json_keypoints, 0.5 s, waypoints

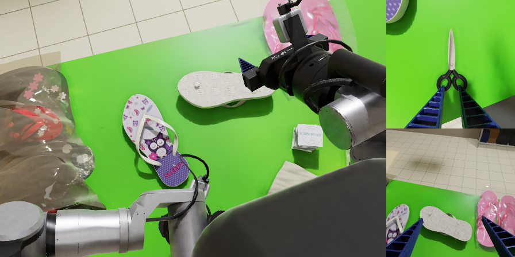R 434 -218 281, 80 12 -59, 16 -99 1, 103. L 159 48 20, 1 0 -100, -62 -78 -1, 25. Camera 143 38 926, 27 -10 -96, -34 -94 0
{"right": {"points": [338.1, -232.9, 351.6, 424.3, -157.3, 280.5, 444.2, -279.0, 282.3]}, "left": {"points": [158.6, 47.5, 140.3, 145.3, 30.3, 20.1, 173.5, 65.6, 20.4]}}

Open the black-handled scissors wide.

{"left": {"points": [158.5, 47.4, 133.3, 141.2, 24.8, 13.3, 176.6, 69.2, 13.3]}}
